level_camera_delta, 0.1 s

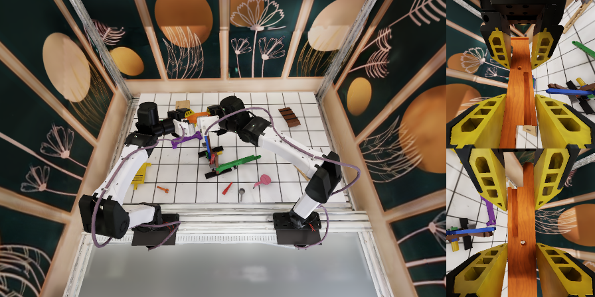R -60 646 526, -62 48 62, -7 -82 57, 38. L -128 646 517, 77 30 56, 9 82 -57, 38. Camera 951, -1 86 51, 100 1 0

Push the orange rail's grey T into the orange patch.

R500500500500500500513 L500500500500500500462
